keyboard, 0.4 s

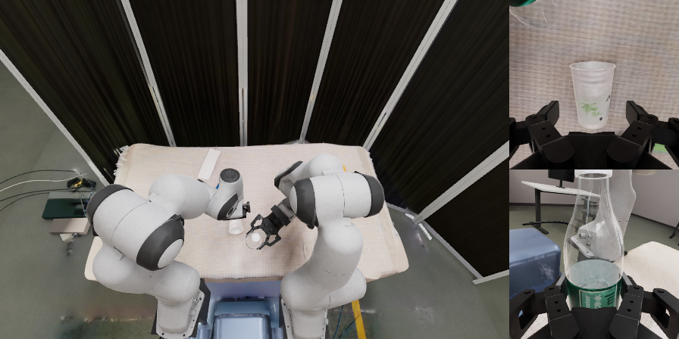R 19 1058 372, -74 27 -61, -67 -20 72, 56. L -69 1095 500, 0 100 0, -99 0 -13, 78. Camera 1191, 2 82 57, 100 -2 0

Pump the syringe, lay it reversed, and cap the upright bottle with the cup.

R> a6 f22 s1 k10 e9 l2 x40 L> r1 x1
